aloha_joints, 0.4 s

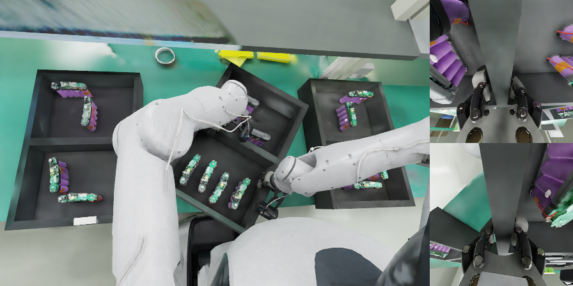R joints 17 -67 -49 -121 -53 -33 40, 237 -113 110, 0 0 -100, 52 85 0, 25. L joints -7 -87 40 -62 40 -49 -24, 453 66 103, 0 1 -100, -85 53 1, 28. Camera 159 204 927, 28 -16 -95, -5 -99 15
[-0.118, -1.515, 0.702, -1.074, 0.690, -0.857, -0.411, 0.23, 0.304, -1.164, -0.851, -2.113, -0.923, -0.571, 0.699, 0.20]

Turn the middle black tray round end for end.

[-0.188, -1.519, 0.761, -1.155, 0.416, -0.709, -0.549, 0.00, 0.373, -1.059, -0.922, -2.107, -1.236, -0.708, 0.470, 0.00]
